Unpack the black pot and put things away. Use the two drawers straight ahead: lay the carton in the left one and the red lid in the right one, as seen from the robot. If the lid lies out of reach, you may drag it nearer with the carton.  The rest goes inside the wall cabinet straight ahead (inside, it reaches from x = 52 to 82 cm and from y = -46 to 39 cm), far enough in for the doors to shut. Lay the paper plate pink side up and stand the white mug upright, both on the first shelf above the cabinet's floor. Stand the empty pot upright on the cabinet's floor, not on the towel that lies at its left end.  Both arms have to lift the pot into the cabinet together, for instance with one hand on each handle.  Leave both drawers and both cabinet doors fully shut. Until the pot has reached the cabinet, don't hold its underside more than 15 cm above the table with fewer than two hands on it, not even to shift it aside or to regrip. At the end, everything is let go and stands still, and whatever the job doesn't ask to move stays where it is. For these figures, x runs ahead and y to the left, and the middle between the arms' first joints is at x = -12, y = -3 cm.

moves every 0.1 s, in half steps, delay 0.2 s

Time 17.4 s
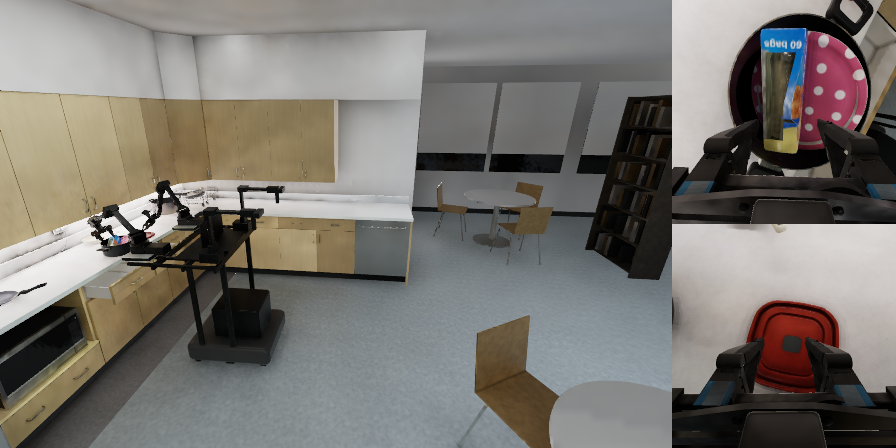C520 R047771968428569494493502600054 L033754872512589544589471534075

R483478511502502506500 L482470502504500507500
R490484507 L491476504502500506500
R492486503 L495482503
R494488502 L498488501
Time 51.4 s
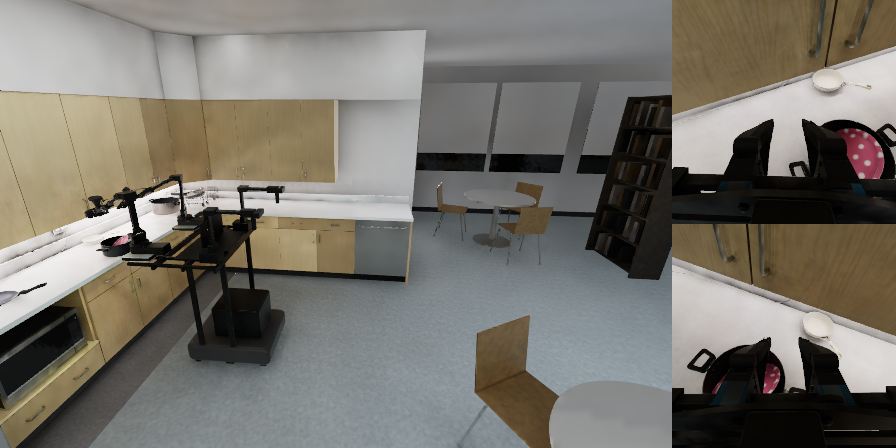C520 R039694904411543483475487596036 L030693842418541540547507588036

R418410444484472498500 L443412588508528497500
R424438457485476503500 L450440576510524501500
R435464471487484506500 L459466561511518502500
R449478481490490507500 L464482543509512503500
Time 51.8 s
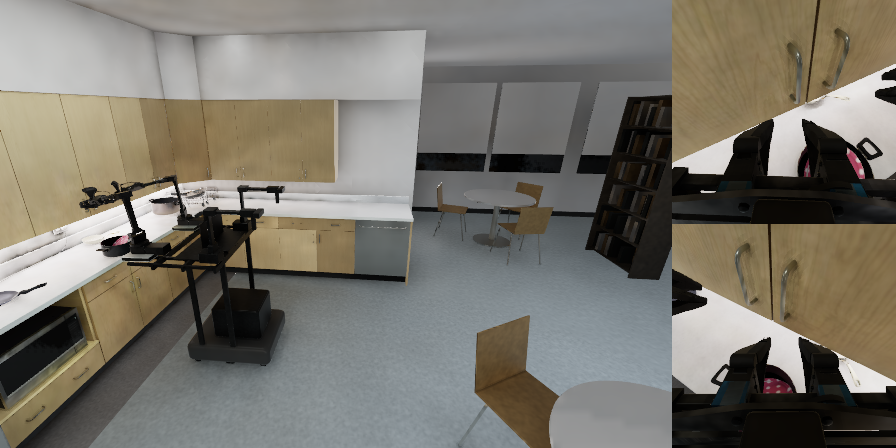C520 R025682893417545467461495592036 L019681857426543552558503581036

R466480489493494507500 L475480528507506503500
R474482493494496506500 L483484521505504504500
R476482497496498508500 L487484520504504507500
R477484498497498507500 L488486518504504507500
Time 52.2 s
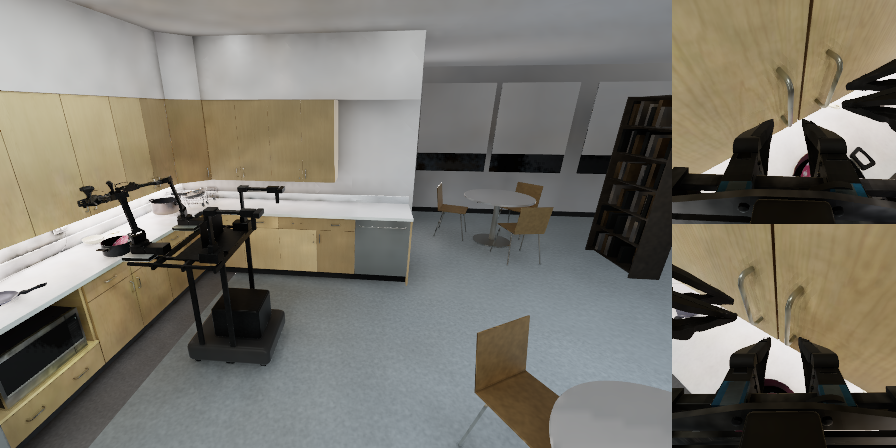C520 R016682888419542459455499589036 L013680864429541558563500577036

R481484500497498507500 L489484517505504504500
R484482501497498507500 L491482515505504504500
R486482500497500507500 L493484514503504505500
R486480500497500507500 L494484513503504505500
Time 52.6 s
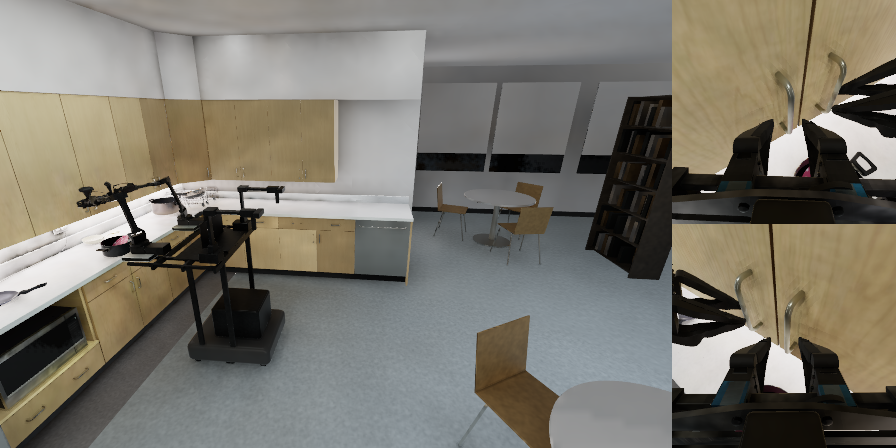C520 R012683886419540457453499588036 L010682866430539560565499576036

R487480502497500507500 L494482513503504505500
R491478501 L497482509
R497476502 L502478506
R499476506 L505476504
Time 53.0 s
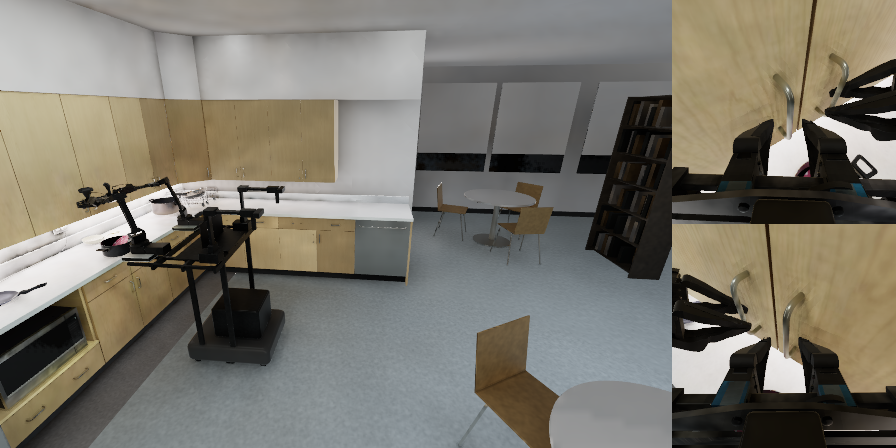C520 R010684886419539457453500588036 L008683868431538561566498575036

R501474504 L505476504
R501476504 L505476504
R501476504 L505474504
R502478503 L504478502
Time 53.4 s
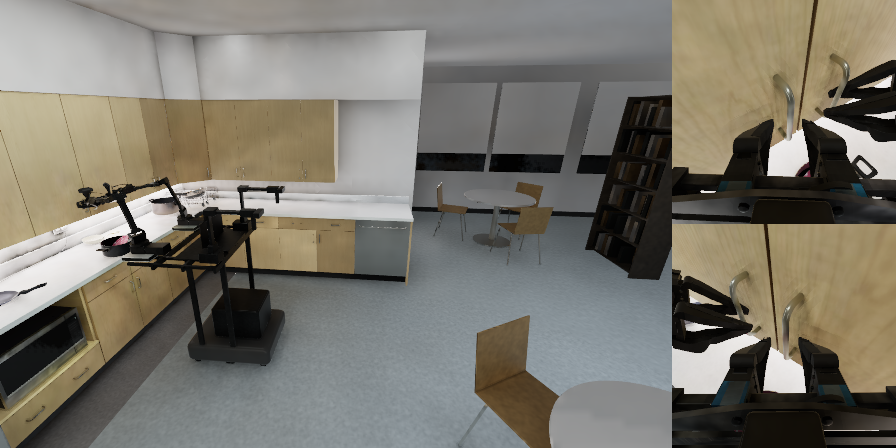C520 R010684886418538457453500588036 L008683868431538561566498575036

R502480503 L503480501
R502482503 L504484499
R502482503 L504486499
R502484503 L504488502
